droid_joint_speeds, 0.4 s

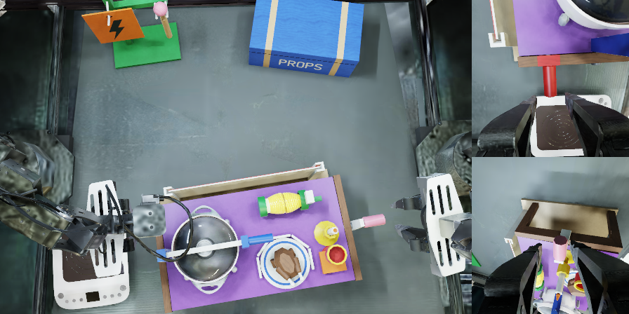R joints 47 -27 36 -20 80 -139, -114 -261 201, 22 25 -94, -96 -14 -26, 30. L joints -32 -18 36 11 60 -44, -119 211 150, 4 -25 -97, -99 -13 -1, 31. Camera -163 12 949, 21 1 -98, -2 -100 -1

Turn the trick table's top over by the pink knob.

done
